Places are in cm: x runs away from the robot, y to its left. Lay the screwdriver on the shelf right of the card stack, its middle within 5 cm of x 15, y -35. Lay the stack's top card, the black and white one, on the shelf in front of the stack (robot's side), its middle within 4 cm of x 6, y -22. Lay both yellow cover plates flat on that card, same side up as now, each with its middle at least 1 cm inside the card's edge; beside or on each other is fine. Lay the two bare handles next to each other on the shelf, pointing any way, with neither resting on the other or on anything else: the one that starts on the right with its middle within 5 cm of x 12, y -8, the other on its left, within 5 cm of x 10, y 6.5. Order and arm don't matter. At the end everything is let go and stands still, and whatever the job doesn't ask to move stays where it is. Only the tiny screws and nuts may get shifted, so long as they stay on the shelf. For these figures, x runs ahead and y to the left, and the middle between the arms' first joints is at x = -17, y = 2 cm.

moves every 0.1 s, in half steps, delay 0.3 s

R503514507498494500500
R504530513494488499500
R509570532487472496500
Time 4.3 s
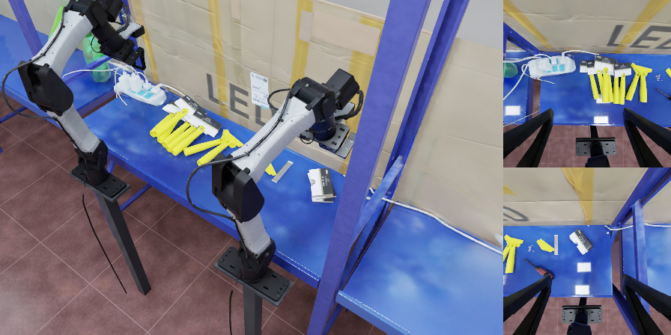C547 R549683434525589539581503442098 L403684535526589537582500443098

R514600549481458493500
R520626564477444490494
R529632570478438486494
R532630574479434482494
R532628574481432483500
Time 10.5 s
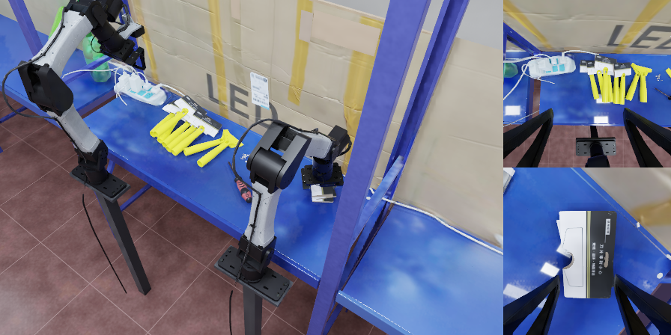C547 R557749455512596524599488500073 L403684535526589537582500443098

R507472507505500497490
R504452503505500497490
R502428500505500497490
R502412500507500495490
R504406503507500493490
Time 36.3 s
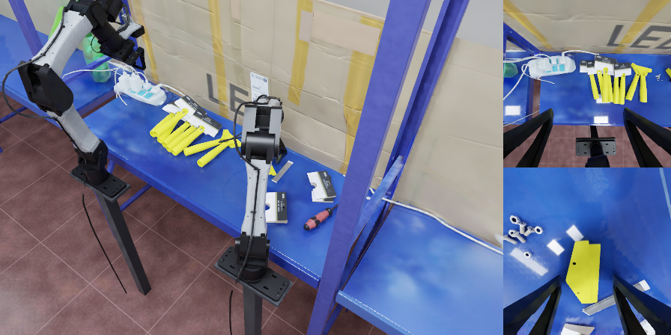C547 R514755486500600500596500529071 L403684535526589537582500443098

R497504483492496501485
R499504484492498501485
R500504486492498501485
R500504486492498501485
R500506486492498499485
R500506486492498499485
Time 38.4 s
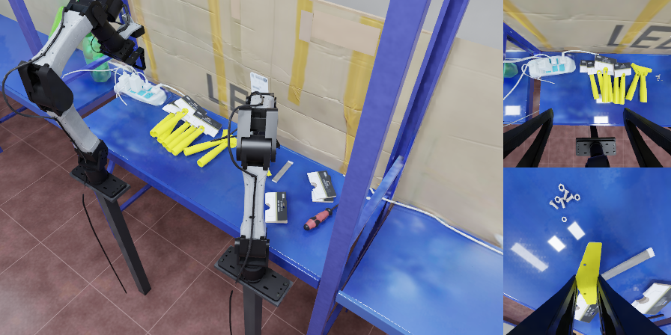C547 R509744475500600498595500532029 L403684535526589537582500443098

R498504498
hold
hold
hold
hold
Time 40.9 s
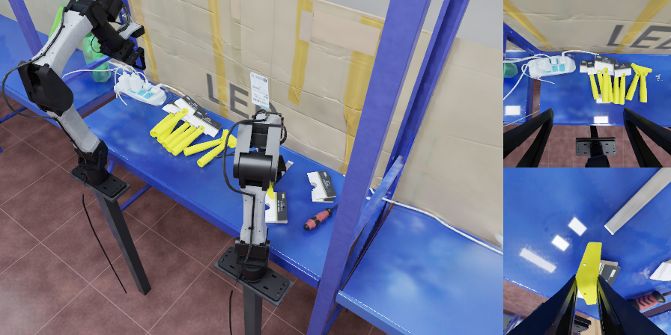C547 R514744449502600495599499513029 L403684535526589537582500443098

R527526484510516487490
R521536497510512489490
R513538504508504491490
R507536509505500493490
R505526509503498492490
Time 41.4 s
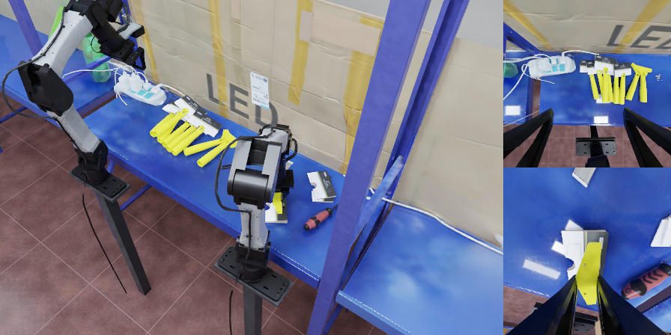C547 R520746438506600497600494498029 L403684535526589537582500443098

R507516505501500492490
R508506503503500492490
R508504501503500492490
R508504499503500494490
R507504497501500494490
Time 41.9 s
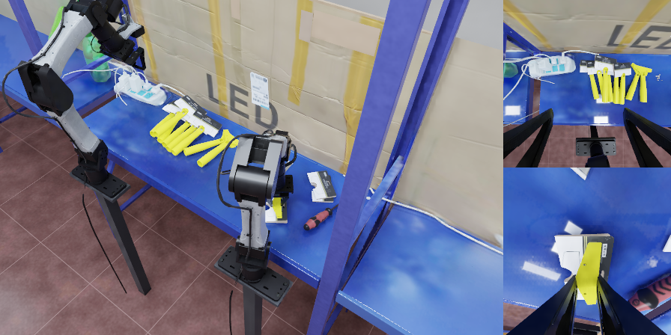C547 R520750439507600498600493497029 L403684535526589537582500443098

R507504497
R507504497
R507504497
R507504497
R507504497
R505502497
R505502497
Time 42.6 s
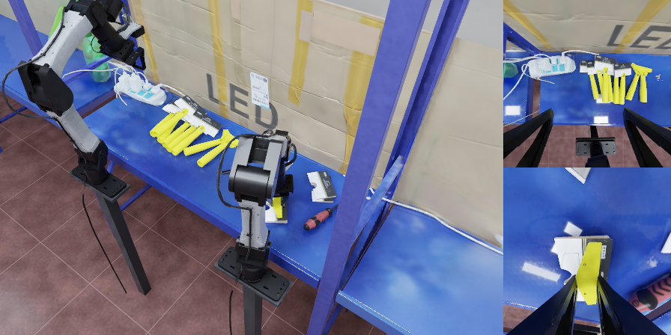C547 R520750439507600499600493496029 L403684535526589537582500443098

hold
hold
hold
R500496500502500498518
R500496500502500498518
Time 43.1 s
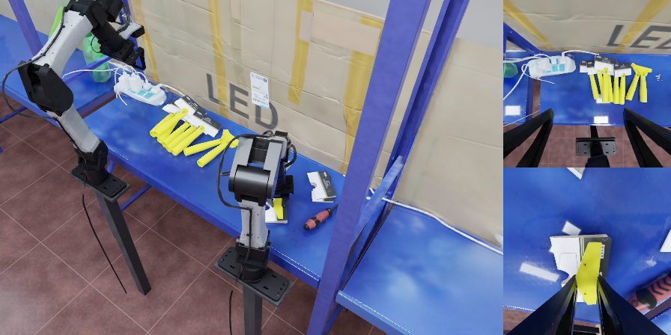C547 R521751439509600498600491496029 L403684535526589537582500443098

R500478500502500500513
R500458502
R497418506
R496382512
R479386531508508499500
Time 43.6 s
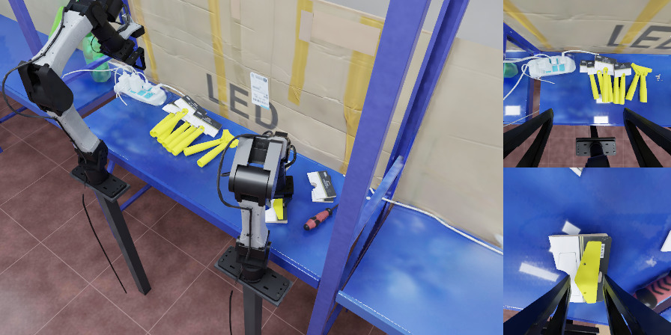C547 R521751438509600498599491497045 L403684535526589537582500443098

R457410539508514501500
R425452561508526501500
R409478584510538502500
R401494607514548502500
R403496622520554501500
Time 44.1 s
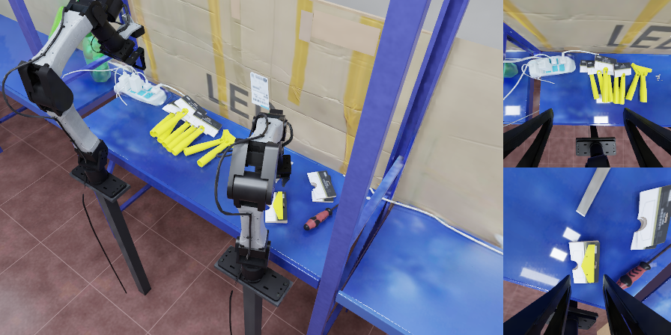C547 R517734446511599505599489494045 L403684535526589537582500443098

R405492630524558500500
R406488637529558499500
R410488637529558499500
R414488638529558499500
R425490632528558501500
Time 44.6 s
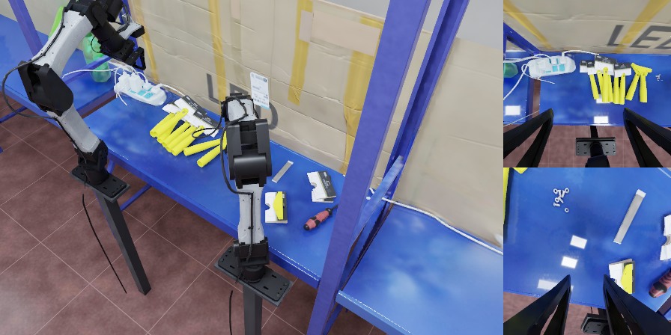C547 R495733467511599509596491473045 L403684535526589537582500443098

R433492621525556498500
R459514590518546499500
R478534569513536496500
R491546529503522494500
R485544516503510494500
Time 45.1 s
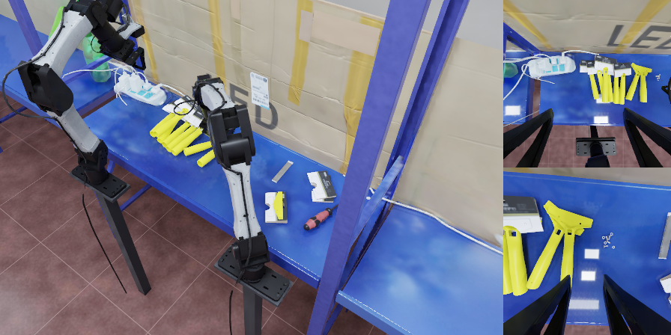C547 R476733494515596522584500445045 L403684535526589537582500443098

R488522508503504496500
R490508509
R499506508
R505506509
R505506509
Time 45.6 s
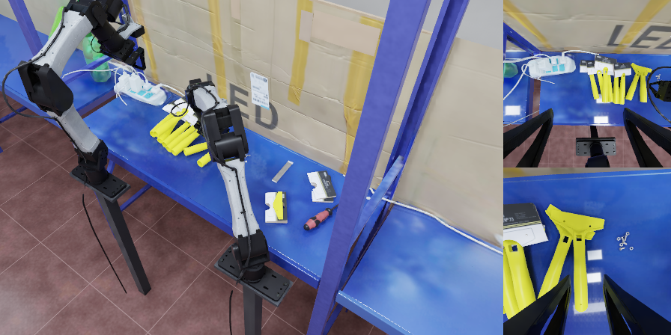C547 R472740498518596521578499437045 L403684535526589537582500443098

R505506509
R505506507
R505506507
R505504507
R505504507
R503504507
R503504507
